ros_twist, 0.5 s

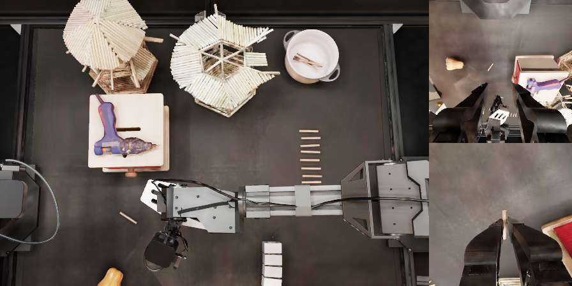R 3 46 63, 0 -1 -100, 38 93 -1, 3. L 12 316 246, 1 -26 -97, 100 2 1, 32. Camera -2 -3 871, 16 -1 -99, -1 -100 1

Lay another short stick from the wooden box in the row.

right_twist: {linear: {x: 0.011, y: -0.123, z: 0.007}, angular: {x: 0.00, y: -0.01, z: -0.38}}
right_gripper: {position: 0.000}
left_twist: {linear: {x: 0.000, y: 0.000, z: 0.000}, angular: {x: 0.00, y: 0.00, z: 0.00}}
left_gripper: {position: 0.032}
